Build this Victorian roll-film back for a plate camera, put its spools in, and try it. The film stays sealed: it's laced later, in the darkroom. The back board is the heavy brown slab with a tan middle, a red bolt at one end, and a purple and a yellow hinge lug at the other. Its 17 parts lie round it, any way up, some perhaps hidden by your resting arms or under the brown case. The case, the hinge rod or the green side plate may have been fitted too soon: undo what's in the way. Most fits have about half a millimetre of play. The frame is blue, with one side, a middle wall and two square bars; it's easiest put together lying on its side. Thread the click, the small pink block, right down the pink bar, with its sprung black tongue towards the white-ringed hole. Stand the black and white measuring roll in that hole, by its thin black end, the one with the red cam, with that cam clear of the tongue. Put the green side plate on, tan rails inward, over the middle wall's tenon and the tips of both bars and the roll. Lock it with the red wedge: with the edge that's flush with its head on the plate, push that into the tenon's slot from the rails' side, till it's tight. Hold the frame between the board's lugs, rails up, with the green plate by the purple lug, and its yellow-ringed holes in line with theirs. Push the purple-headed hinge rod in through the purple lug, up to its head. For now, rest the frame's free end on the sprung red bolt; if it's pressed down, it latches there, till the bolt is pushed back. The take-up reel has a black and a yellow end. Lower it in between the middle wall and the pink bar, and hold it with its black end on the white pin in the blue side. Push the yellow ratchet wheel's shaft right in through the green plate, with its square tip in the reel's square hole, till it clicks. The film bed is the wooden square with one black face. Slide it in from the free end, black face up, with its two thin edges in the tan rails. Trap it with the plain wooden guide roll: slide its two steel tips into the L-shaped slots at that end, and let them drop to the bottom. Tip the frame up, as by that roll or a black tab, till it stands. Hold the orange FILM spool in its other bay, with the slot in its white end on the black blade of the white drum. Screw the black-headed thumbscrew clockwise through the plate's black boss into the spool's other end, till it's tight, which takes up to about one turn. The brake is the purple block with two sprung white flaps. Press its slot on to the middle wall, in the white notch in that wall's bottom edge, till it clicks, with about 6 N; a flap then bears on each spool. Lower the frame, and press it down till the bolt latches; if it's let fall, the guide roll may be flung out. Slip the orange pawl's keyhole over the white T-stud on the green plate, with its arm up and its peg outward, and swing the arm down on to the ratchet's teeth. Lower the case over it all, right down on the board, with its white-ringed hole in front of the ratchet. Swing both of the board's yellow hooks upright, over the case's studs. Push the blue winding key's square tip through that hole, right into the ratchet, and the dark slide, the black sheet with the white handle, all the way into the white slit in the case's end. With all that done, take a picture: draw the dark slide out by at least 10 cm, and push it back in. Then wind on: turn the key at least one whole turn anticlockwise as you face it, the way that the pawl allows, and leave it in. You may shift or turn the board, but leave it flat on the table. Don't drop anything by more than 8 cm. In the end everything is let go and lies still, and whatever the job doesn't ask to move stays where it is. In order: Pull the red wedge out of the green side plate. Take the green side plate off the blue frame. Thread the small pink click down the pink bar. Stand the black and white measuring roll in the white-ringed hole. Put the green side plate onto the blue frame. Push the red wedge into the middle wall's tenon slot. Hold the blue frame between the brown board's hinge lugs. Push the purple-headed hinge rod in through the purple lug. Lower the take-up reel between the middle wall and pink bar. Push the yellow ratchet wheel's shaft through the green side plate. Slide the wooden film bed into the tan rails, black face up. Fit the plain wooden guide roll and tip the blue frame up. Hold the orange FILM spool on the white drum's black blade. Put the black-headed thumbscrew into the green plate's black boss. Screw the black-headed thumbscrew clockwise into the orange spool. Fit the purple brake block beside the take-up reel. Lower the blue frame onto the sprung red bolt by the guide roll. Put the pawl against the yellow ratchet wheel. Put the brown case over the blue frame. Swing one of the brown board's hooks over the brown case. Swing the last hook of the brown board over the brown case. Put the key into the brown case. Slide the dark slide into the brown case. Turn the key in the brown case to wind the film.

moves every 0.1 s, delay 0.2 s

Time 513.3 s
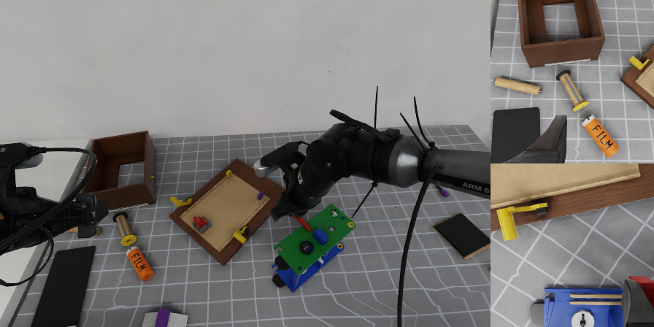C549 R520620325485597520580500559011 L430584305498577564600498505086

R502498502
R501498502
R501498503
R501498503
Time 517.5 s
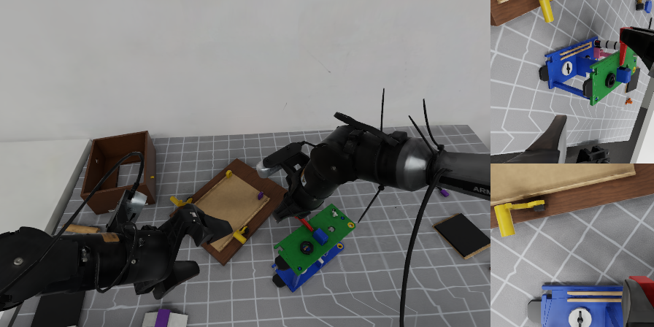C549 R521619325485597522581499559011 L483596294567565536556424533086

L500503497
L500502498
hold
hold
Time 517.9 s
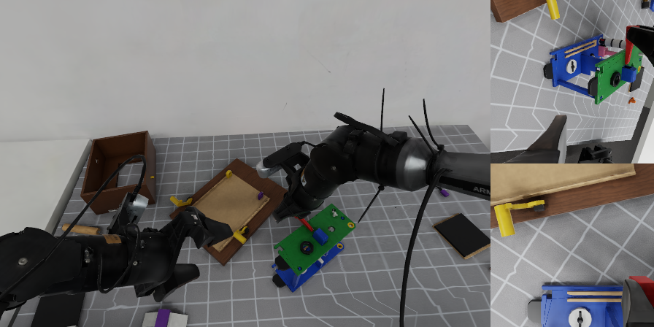C549 R521619325485597522581499559011 L483597293567566534557425534086

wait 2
R500501499501500500490
R501501499502500500490
hold
R502502499
R501502498
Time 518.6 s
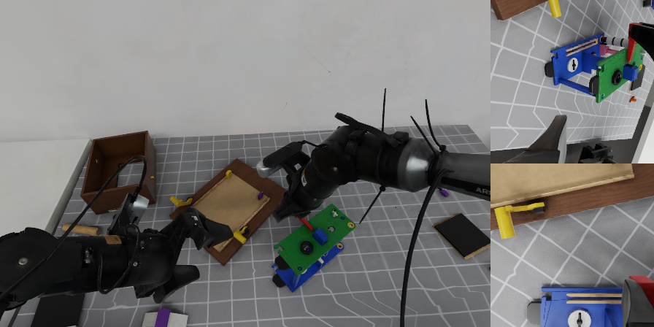C549 R521619325485596523581498559011 L483598293567567534557425534086

R501502498
R501502499
hold
R501501499
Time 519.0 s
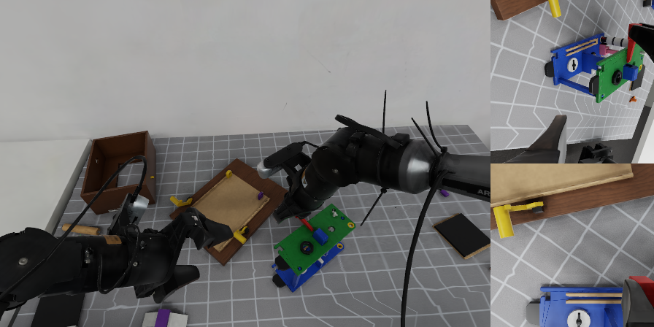C549 R522619325485596523581498559011 L483598293567567534557425534086

R502501498
R502501497
R502500497
R502500497
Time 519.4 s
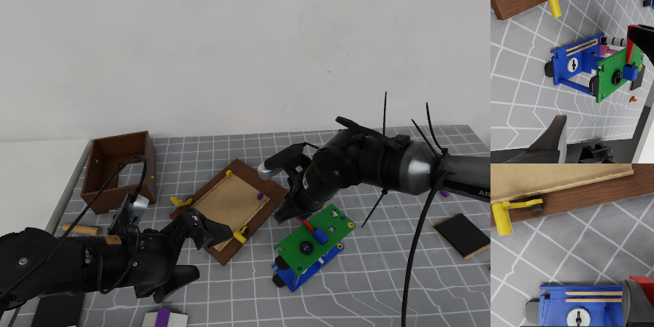C549 R522619325485596523581498559011 L483598293567567534557425534086

R502500497
R503500496
R504500494
R504500495
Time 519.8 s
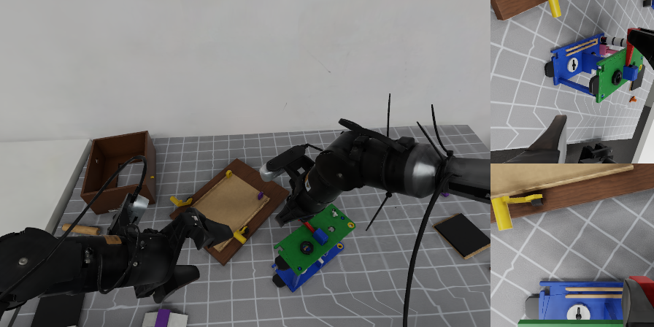C549 R523619324485596523581498559011 L483598293567567534557425534086

R504500494
R504500494
R504500494
R504501494
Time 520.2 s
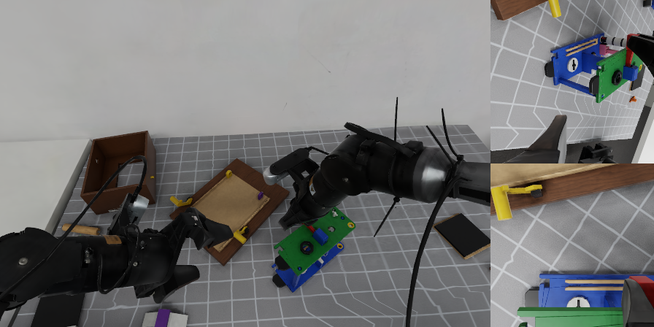C549 R524619322485596523581498559011 L483598293567567534557425534086

R504501494
R503500495
R503500496
R502500496
